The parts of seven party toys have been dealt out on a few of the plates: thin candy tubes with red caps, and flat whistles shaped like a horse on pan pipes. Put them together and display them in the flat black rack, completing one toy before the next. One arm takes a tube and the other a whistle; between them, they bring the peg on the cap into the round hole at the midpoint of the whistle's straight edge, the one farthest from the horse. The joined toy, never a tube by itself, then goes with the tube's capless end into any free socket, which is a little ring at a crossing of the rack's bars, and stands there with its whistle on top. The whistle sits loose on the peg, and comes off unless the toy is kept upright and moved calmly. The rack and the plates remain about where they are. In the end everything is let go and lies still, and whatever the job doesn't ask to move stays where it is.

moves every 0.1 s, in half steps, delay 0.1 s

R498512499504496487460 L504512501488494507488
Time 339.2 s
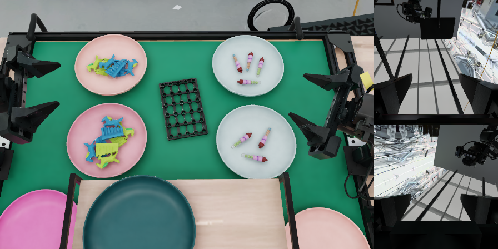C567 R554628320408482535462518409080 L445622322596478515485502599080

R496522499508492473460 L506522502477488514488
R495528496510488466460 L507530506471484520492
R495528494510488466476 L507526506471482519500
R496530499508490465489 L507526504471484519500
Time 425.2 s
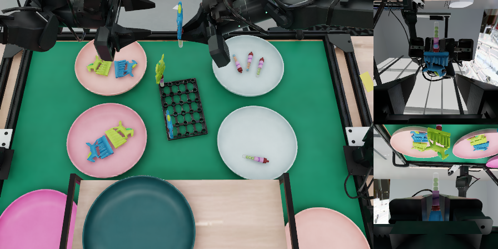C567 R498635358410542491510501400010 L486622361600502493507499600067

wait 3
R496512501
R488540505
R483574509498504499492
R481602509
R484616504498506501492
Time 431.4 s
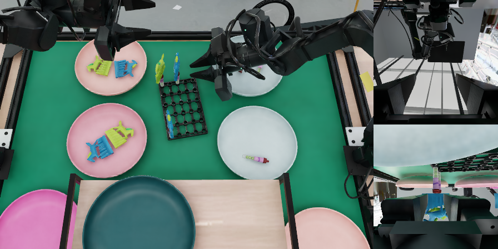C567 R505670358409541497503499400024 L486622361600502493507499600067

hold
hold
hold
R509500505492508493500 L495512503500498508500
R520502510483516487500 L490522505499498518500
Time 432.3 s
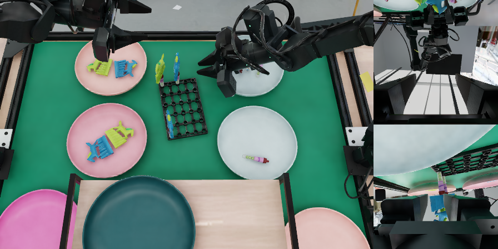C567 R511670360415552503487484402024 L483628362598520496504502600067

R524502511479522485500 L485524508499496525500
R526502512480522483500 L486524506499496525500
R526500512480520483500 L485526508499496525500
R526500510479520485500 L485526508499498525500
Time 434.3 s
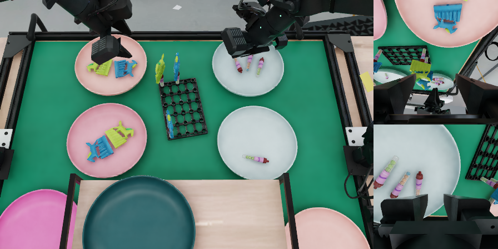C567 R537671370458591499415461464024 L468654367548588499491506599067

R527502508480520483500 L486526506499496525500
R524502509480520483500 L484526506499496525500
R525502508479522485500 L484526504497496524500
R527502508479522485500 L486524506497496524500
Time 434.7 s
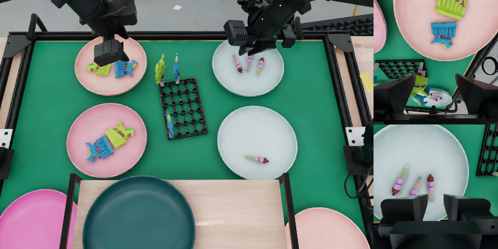C567 R542671372467594492408466482024 L465659368532595499489505599067

R527504508480520483500 L486524506499496525500
R525504506479520485500 L486526504499498525500
R515502505488512492500 L491516502500498515500
R513502504488512490500 L493512502498498512500
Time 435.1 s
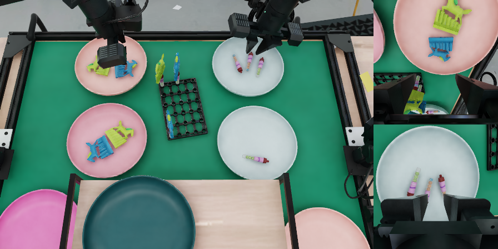C567 R547671374475595484403474499024 L463664369517598498486504599067

R515502505486512490500 L493514504500498515500
R515504505488512490500 L491516503499498516500
R517504505488514490500 L491516503500498515500
R513504504490512493500 L493514502498498514500
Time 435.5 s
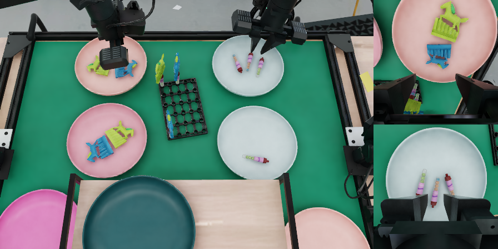C567 R549672375479595479402480507024 L461666369508600498485504599067

R511504503490512493500 L493512502498498512500
R511504503492510493500 L493510502498498512500
R510504503492508493500 L495510503499498510500
R510504501492508493500 L496510501501498511500
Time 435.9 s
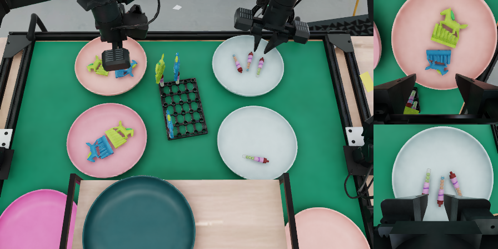C567 R552672375482595473402486515024 L460669370500600496484504599067

R508504500491508495500 L496510501500498508500
R508504502493508496500 L496508501500498508500
R508504502493508494500 L495508503500500508500
R506504502493506494500 L496508501500500508500
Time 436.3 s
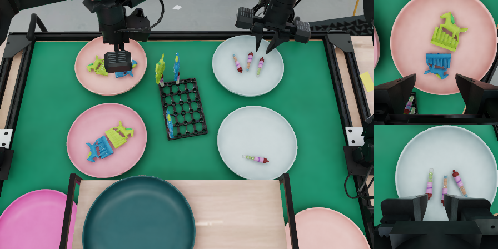C567 R553673376484594470403490521024 L459671370494600496483503598067

R506506500493506496500 L498508501500498508500
R504508499493508496500 L498508501500498506500
R505508497493508494500 L496508501500498506500
R504506499493508494500 L496508501500500508500
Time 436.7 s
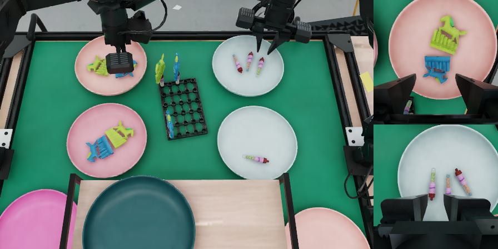C567 R555674375485593466404494526024 L458672370489599496482502598067

R504508499493506496500 L498508501500500508500
R504508499493506496500 L498508501500498508500
R502504499497504497500 L498506501500498506500
L499504502
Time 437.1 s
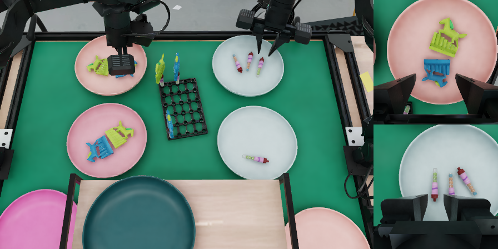C567 R555675375487592463405498530024 L458674370484599495481501598067

hold
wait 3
R499508498 L498506499
R499514496 L496514499
R497516495 L496516501
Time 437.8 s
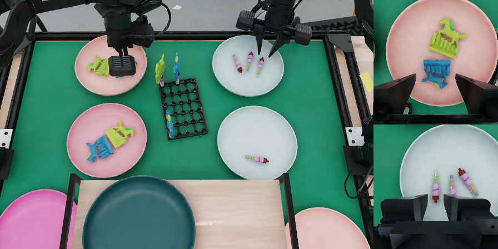C567 R555677374487592463405499530024 L458675370483598495481501598067

R499514496 L498514501
R499512496498502499500 L498512499
R499512496 L498510499
R499510498 L496510499
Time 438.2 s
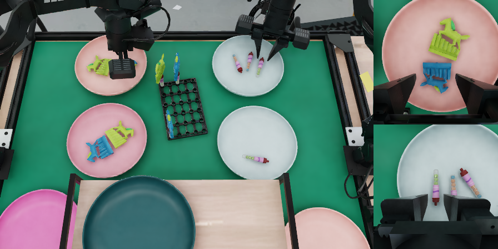C567 R555679374487592462405499531024 L457678370483598496481501598067

R499510498 L498510499
R499508498 L498510499
R497510495 L499508502
R497510495 L498508501
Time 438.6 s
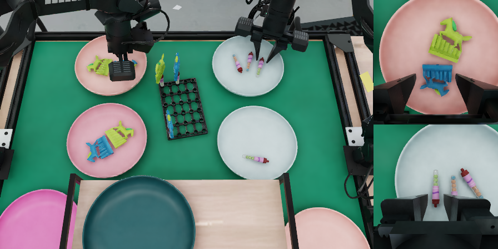C567 R555681373487592462405499531024 L457680370483598496481501598067

R499510498 L498508499
R499506498 L498508499
R499506498 L500508500
R499508498 L498508499
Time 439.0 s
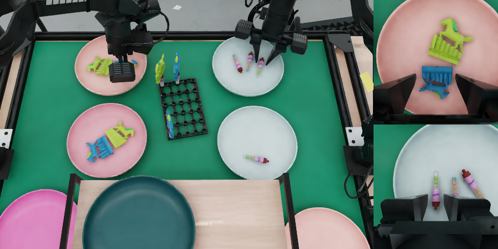C567 R555682372487592463405499531024 L457681370483598496481501598067

R497508495 L498510499
R497508495 L498508501
R499508498 L499508502
R499508498 L498506499
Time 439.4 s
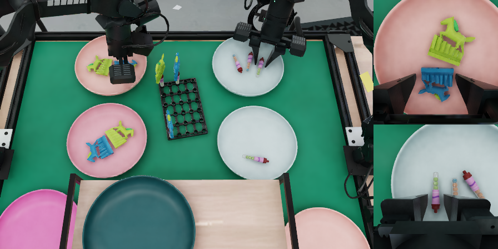C567 R555684372487592463405499531024 L456683369483598496481501598067

hold
hold
hold
hold
R500500500500500500476 L500500500498500499460
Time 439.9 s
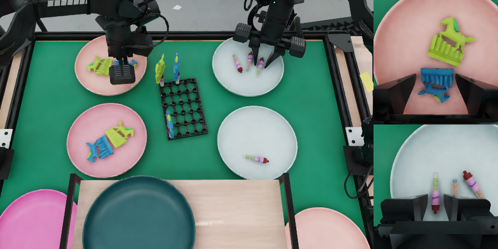C567 R554684372487592463405499531024 L456683369483599496481501598067

R500500500500500500476 L500500500498500499460
R500500500500500500487 L499500502500500500460
R502500501500500500492 L500500500500500500460
R499500502500500500492 L500500500500500500460
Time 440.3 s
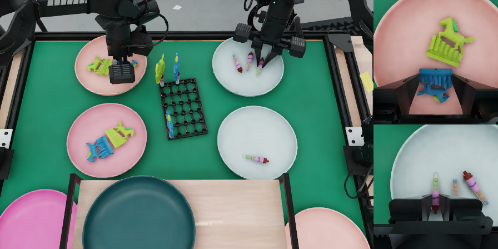C567 R554684372487592462405499531010 L456683370484599496481501598054

R500500500500500500492 L500500500498500499460
hold
hold
hold
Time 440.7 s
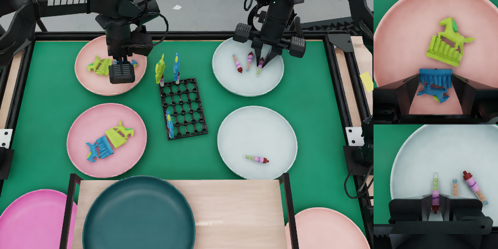C567 R554684372487592462405499531010 L456683370484599495481501598054

hold
R501490498502498501492 L502488499501500498490
R499478498505494504492 L502476499502498494490
R496470499507492506492 L504470499502498492490
R497472497505494506492 L504470499502498494490
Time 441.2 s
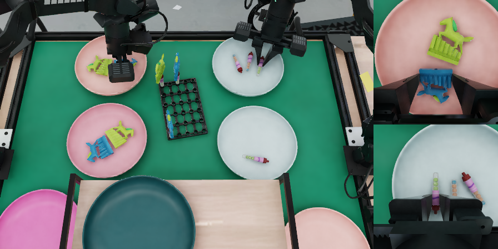C567 R554681371486592464404496528010 L456680369486599496481502598054

R493476494510490509492 L505472497501498490490
R486476492515484513492 L509470497502498486490
R485478487515482513492 L512472495503498484490
R485480489515482513492 L512474495503498484490
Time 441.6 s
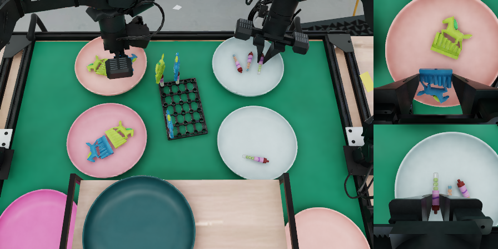C567 R552677370482594470403488519010 L458674369494600497480502598054

R483482487515482513492 L514474494503498484490
R481484486516482515492 L516474494503498484490
R481484486516482515492 L517474493503498484490
R482486484517482513492 L515474492501498484490
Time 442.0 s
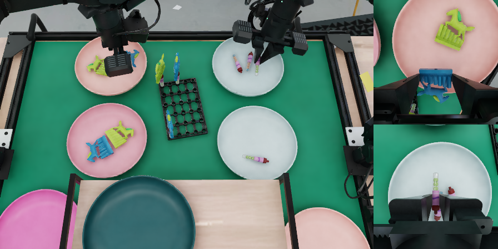C567 R549673367477595477403477505010 L461670368505600498479502598054

R479484485517480513492 L515474492501498484490
R479486485516480515492 L517474493501498482490
R479486485516480515492 L517474493503498482490
R478486483518480516492 L519476491503500482490
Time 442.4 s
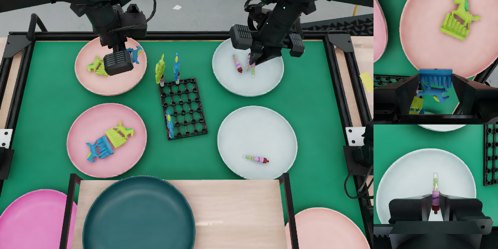C567 R545671364470594484406468489010 L464665366517599500478504597054

R480488483519480514492 L519476491501500482490
R480488483519480514492 L519476491501500482490
R479488485519480514492 L519476491501500482490
R477488485519480514492 L519476491501500482490
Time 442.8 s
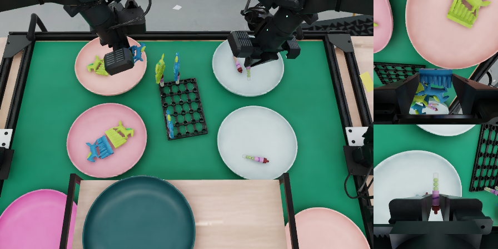C567 R541668361462592492412462472010 L468661364528596501478506597053

R478488483518480516492 L520476489502500480490
R479490481518480516492 L520478489502502480490
R478488483519480514492 L520480489502502480490
R479490485519480514492 L522478490502502480490
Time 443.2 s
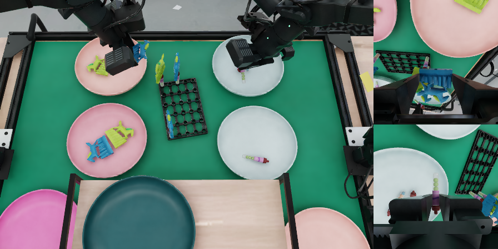C567 R536667357454589497421458455010 L472657362541591501480507598053

R478490483521480515492 L522478490502502480490
R478492483521480515492 L522480490502502480490
R478492483521480515492 L522480488503504478490
R478492483521480515492 L524482489501504477490
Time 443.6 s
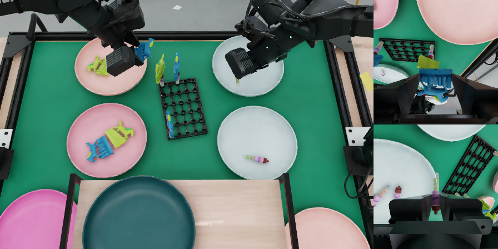C567 R532665354446584502433458439010 L476653360554584502483509598053

R478492483521480515492 L524482489501504477490
R477492480520480517492 L524484489501504477490
R478492483520482517492 L524484489503506478490
R479494481521482515492 L524484489503506478490
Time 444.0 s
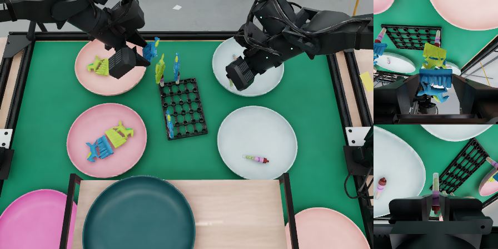C567 R528664351436577505447461425010 L482650358566575500487511599053

R478492483523482515492 L525484487503506476490
R476492482523482515492 L525488487501508475490
R478494483523482515492 L526488485501508475490
R478494483523482515492 L526490485503508478490
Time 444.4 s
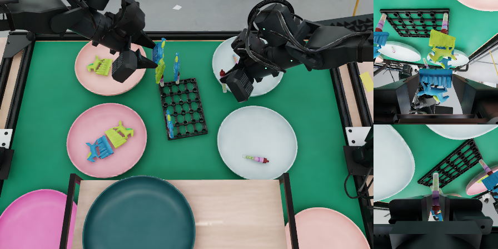C567 R523663347428569507461468414010 L487648355578563498494511599053

R480496483521484515492 L522492488503508478490
R487494488514490510492 L517494493503506484490
R488494490512490510492 L514496494502506488490
R486496490514488510492 L515494492502506486490
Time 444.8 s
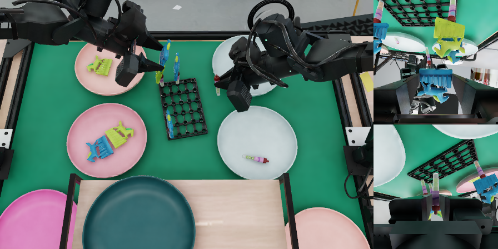C567 R520663344422563508471475408010 L490647354584554495499510600053

R485496487515488511492 L516494490503506484490
R492498491509494505492 L510496495500504492490
R494498492507494504492 L509498497500504492490
R492496493510492507492 L512496493501506490490
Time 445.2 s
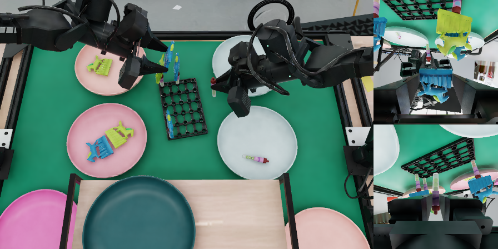C567 R518662343419558507478481404010 L493646352588547492504509600053

R490496493512492508492 L511496493502506488490
R490496491510494507492 L510498495501506490490
R492498493507496506492 L507498496502504492490
R493498494507496506492 L507498496502504494490
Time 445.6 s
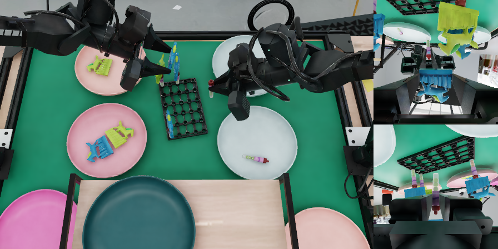C567 R516661341415553507483487402010 L495646351591541489508508599053

R495496494507494504492 L507496496502504492490
R493494494509494505492 L507496496502504492490
R493496494508494507492 L507496496500504492490
R493496494507494506492 L508498494500504492490
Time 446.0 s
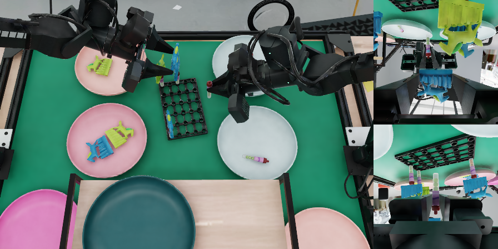C567 R515661340413549507487492401010 L497646350592536487511506599053

R493496496507496506492 L507496496502504492490
R495496496505496504492 L505498497502504494490
R493490494512492508492 L508494494502508488490
R492486493517490512492 L511488491504512480490
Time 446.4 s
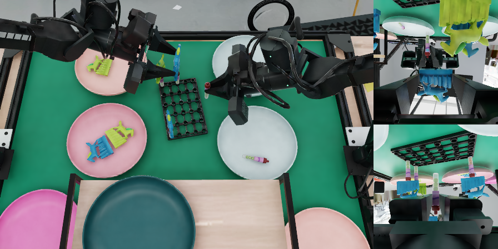C567 R514660339411546506491496400010 L498645349594531484515504599053

R495488494512492510492 L507490496504508487490
R499496498 L502496501
hold
hold
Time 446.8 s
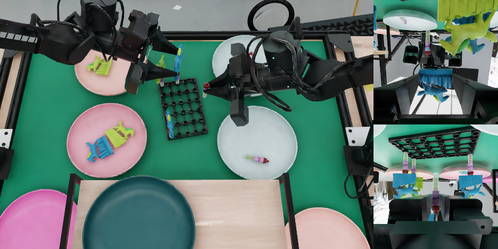C567 R513659338409542505495501400010 L499644348595526481519502598053

hold
L533490487501504496490
L598474452502510486490
L613468436501510484490
L563482463501506490490
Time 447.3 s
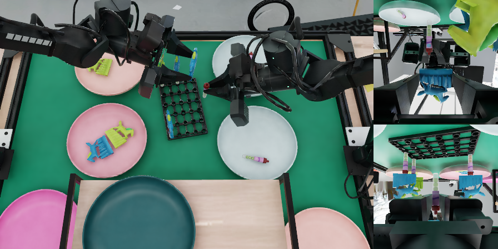C567 R513659338409542505495501400010 L514641340595519476524500597053

L514496496
L499502504
hold
hold
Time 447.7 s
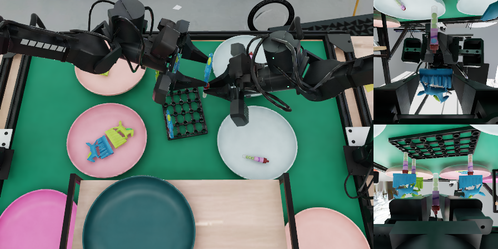C567 R513659338409542505495501400010 L516641340595519476525499597053

hold
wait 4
R501488502501500498492
R501476502500500494492
R501470502500500494492
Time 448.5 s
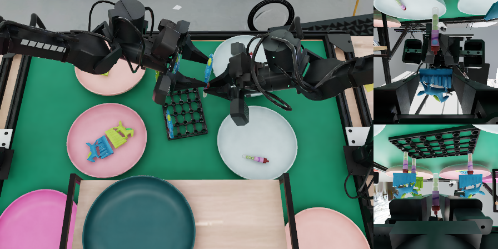C567 R513657339410543504495501400010 L516641340595519476525499597053

R501470502499500496492
R501478502
R501484504
R502494501
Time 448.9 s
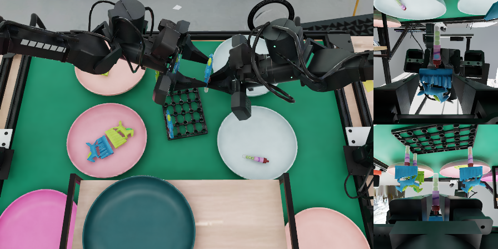C567 R513652339411546504495500400010 L516641340595519476525499597053

R503496497
R502498494
R500500494
R496498499
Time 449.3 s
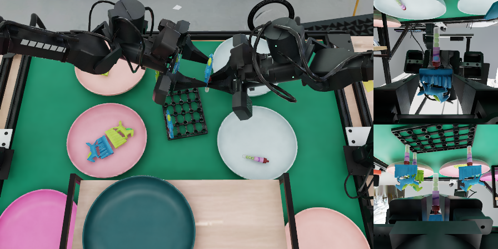C567 R513652338411545504495501400010 L516641340595518476525499597053

R494498500
R495498503
R498498506
R500498506
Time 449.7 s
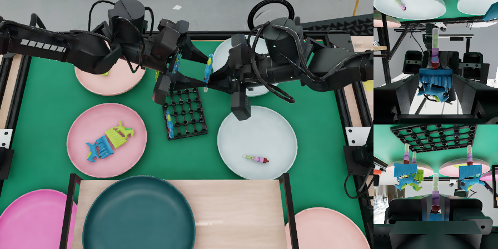C567 R513652339411546505495501400010 L516641340595519476524499597053

R503498503
R504496499
R505496497
R501496496
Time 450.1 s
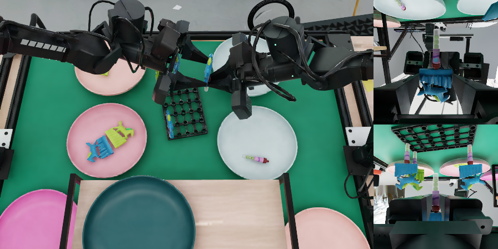C567 R513651339411545504495500400010 L516641340595519476524499597053

R499498496
R498496499
R497494503
R499494502
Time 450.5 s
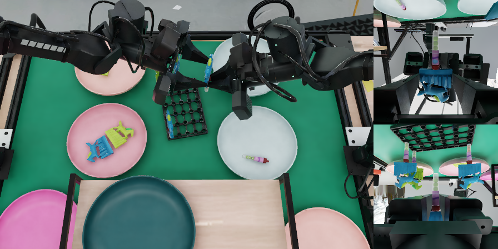C567 R513651338411546504495500400010 L516640340595518476525499597053

hold
hold
hold
L500498500498500499515
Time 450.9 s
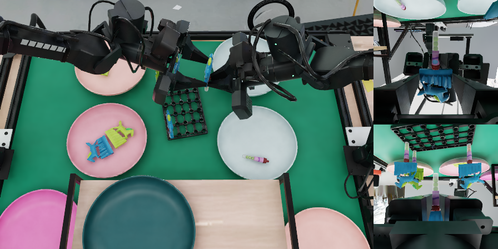C567 R513651338411546504495500400010 L516640340595518476525499597053

L499500502498498499515
L500502500500500500513
hold
hold
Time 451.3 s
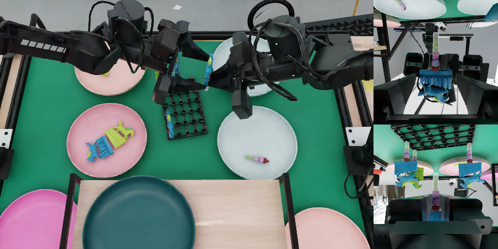C567 R513650338411545504495501400010 L516641340595518476524499597067

hold
hold
L491494502
L482488505
L477484508
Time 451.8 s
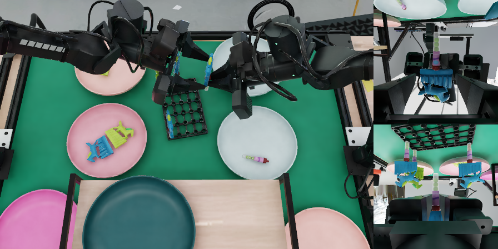C567 R513650338411545504495501400010 L514639340595518476525500597067

L475484505
L475484505
L475484505
L486490504
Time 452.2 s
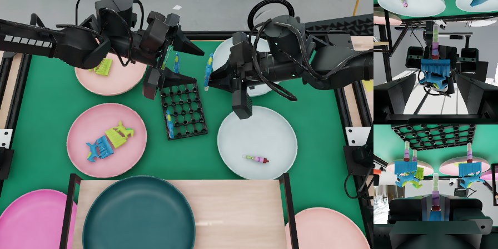C567 R513650338411545504495501400010 L509636341595518476524500597067

L495496503
hold
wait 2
L486478504
L457440510
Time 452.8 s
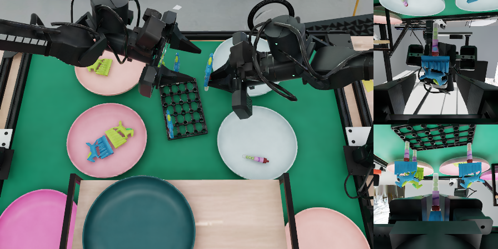C567 R513650338411545504495501400010 L508635342595518476525500597067

L447432511501500502500
L469462507
L494494500
hold
